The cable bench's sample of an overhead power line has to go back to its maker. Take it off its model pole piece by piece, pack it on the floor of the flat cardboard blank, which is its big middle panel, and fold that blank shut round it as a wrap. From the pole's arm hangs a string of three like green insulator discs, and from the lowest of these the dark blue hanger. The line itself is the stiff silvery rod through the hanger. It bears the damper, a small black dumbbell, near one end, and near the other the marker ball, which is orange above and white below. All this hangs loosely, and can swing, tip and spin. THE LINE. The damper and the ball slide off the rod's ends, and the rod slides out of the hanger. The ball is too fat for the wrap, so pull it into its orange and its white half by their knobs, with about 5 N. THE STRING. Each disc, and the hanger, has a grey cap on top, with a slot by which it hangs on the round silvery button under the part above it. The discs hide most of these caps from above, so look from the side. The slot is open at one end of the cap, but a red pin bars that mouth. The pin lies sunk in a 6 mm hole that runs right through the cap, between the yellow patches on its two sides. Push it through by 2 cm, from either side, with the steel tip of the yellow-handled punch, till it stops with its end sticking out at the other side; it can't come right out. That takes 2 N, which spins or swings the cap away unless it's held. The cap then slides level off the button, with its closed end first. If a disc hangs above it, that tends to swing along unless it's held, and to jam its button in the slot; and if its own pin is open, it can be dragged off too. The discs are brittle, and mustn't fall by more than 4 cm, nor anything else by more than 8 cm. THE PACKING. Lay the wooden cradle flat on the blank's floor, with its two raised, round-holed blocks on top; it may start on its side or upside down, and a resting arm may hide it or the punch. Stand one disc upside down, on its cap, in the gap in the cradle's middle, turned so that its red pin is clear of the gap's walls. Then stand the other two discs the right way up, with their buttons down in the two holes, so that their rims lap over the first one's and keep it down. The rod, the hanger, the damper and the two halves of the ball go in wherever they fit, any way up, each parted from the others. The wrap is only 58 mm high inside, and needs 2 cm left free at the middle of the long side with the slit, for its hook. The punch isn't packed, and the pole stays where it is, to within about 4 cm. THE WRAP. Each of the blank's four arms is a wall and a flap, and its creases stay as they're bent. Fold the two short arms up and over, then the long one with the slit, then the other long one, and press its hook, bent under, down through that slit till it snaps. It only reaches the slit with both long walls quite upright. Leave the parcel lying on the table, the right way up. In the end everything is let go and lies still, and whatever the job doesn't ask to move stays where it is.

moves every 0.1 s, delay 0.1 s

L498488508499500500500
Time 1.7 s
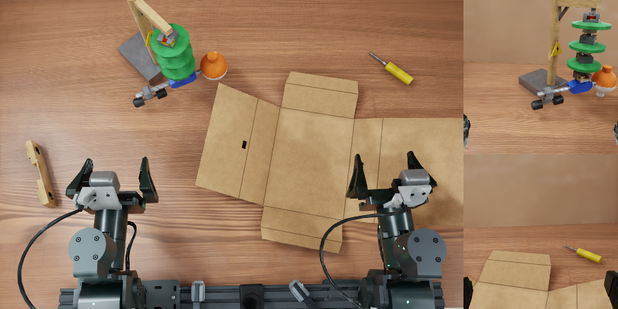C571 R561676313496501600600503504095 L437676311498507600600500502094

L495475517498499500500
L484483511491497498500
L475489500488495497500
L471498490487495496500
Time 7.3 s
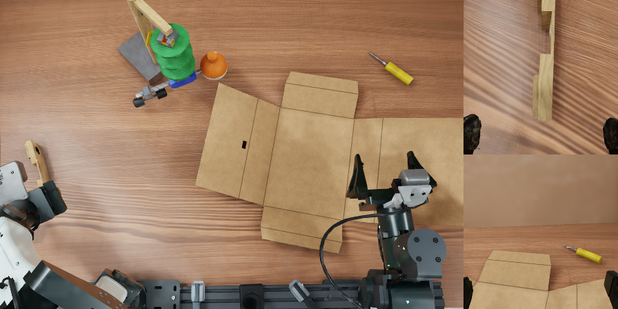C571 R561676313496501600600503504095 L385706297478587545591502541079

L499524508498500497500
L504520503497499496500
L506520501497499496500
L504518502498499497500
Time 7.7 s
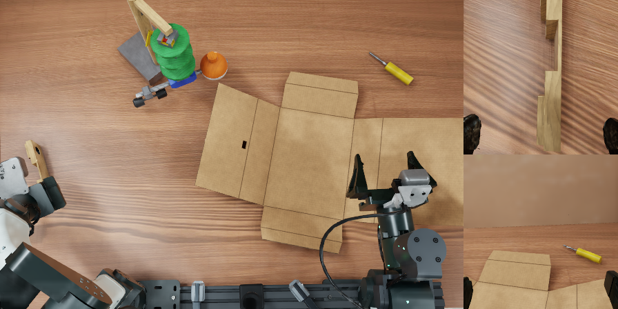C571 R561676313496501600600503504095 L382710300478586545592503540079

L505521502498499496500
L508519499498499496500
L508517498498499496500
L509518497498498496500
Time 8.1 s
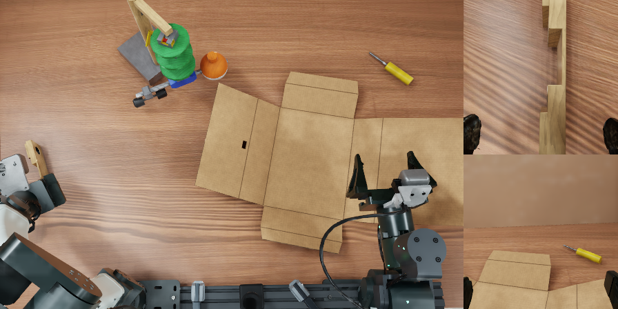C571 R561676313496501600600503504095 L380712303477586546592504539079

L510521497497499495500
L510522496497499495500
L510522496497499495500
L511520495497499495500
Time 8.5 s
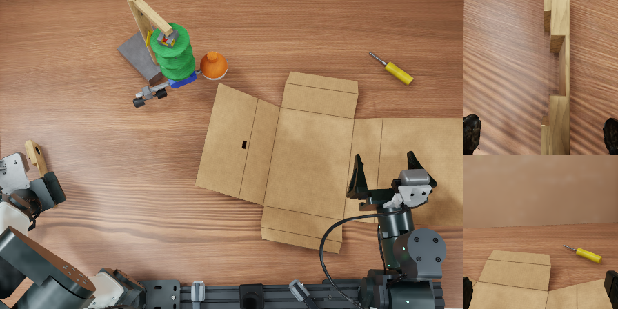C571 R561676313496501600600503504095 L379714304476586546592504540079

L512517494497499495500
L513515493497499495500
L512514493497499495500
L512514493497499495500
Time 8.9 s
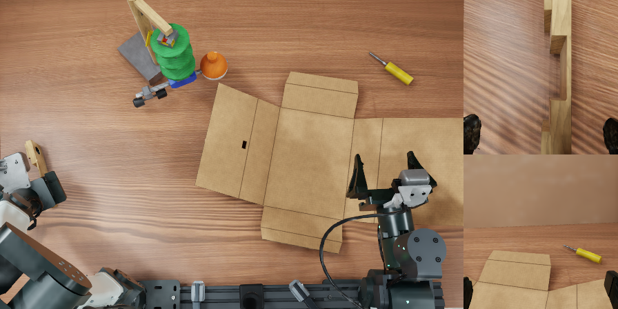C571 R561676313496501600600503504095 L379715305477586546592504540079

L512514493497499495500
L512514493497499495500
L512514493497499495500
L510512493498499496500
L506507496
L503503498
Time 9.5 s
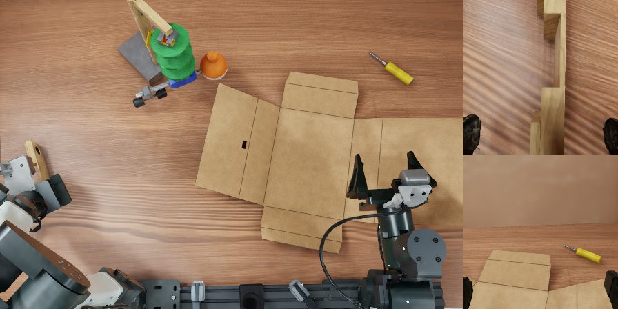C571 R561676313496501600600503504095 L382718303479587544592501540079

L501501499
L501501499
L501501499
L501501499
L501501499
L501501499
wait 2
L500500500500500500460
L500500500500500500460
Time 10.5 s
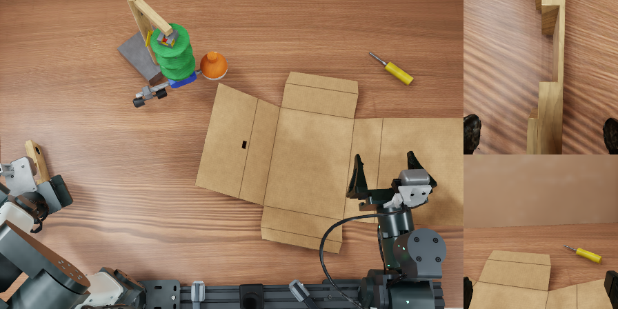C571 R561676313496501600600503504095 L382719303480588544591501540068

L500500500500500500460
L500500500500500500461
L500500500500500500473
L500500500500500500483
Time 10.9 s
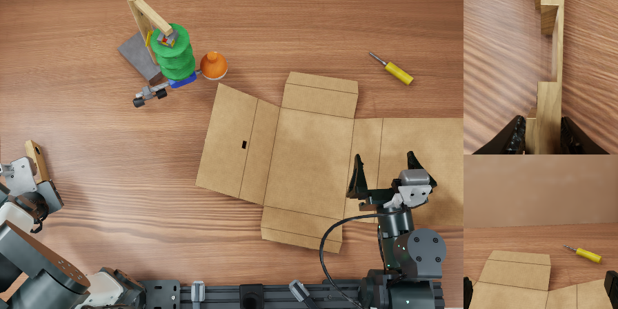C571 R561676313496501600600503504095 L382719303480588544591501540018

L500500500500500500483
L500500500500500500483
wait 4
L501485500
L501470500
L499462502
L499459510507504507490
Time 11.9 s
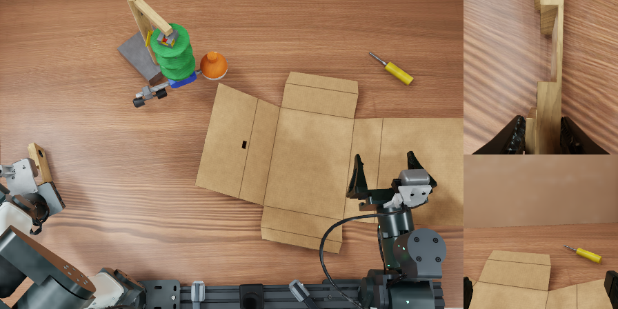C571 R561676313496501600600503504095 L385717301484590540591498541018

L502456517511508512490
L514461519514514514490
L526471518514518514490
L533480516514521513490
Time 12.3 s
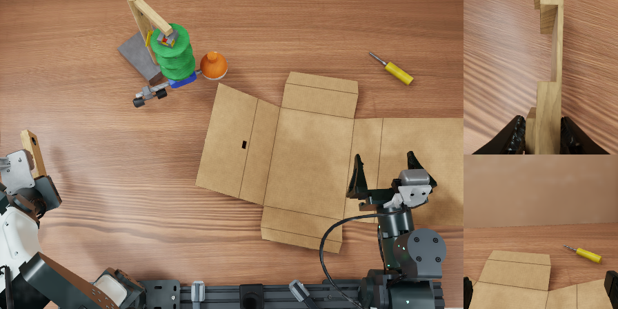C571 R561676313496501600600503504095 L387706304477584550594505535018

L535482516514521512490
L534481516514522513490
L535481516514522513490
L535481516514522514490
